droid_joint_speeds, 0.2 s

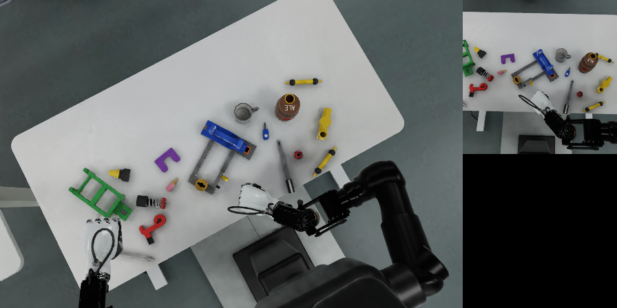R joints 56 -11 -5 99 -115 18 -43, 302 1 8, -23 25 -94, 73 68 1, 13, tips -66 138 177, -68 168 194, -65 125 143, -84 131 131, -103 137 120. L joints -131 82 55 -94 82 -6 -15, 417 346 255, 3 -37 -93, 92 -35 17, 0, tips 39 123 193, 42 158 206, 45 124 155, 66 127 146, 87 134 139. Camera 343 54 1395, 9 -5 -99, -48 -88 0

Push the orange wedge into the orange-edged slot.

[0.07, -0.09, 0.11, 0.23, 0.15, 0.18, -0.09, 1.00, 0.000, 0.000, 0.000, 0.000, 0.000, 0.000, 0.000, 0.000, 0.000, 0.000, 0.000, 0.000, 0.000, 0.000, 0.000, 0.00, 0.00, 0.00, 0.00, 0.00, 0.00, 0.00, 1.00, 0.000, 0.000, 0.000, 0.000, 0.000, 0.000, 0.000, 0.000, 0.000, 0.000, 0.000, 0.000, 0.000, 0.000, 0.000]
